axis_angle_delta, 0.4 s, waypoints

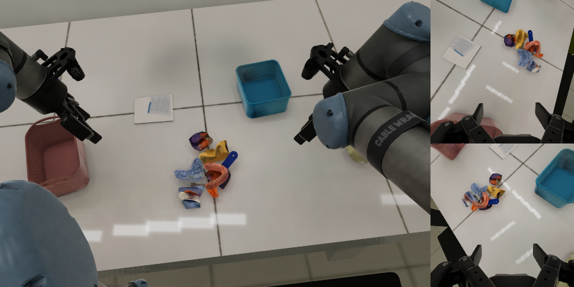R 461 -169 188, -1 39 -92, 82 -53 -23, 87. L 461 303 192, 0 -39 -92, -82 -53 22, 88. Camera 8 -11 855, 53 5 -85, 3 -100 -4

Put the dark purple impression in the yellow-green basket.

right position: 3.1 14.0 -6.0; rotation: -0.76 0.11 -0.64 18.5; gripper: 7.1
left position: 0.0 0.0 0.1; rotation: -0.63 -0.53 -0.57 0.2
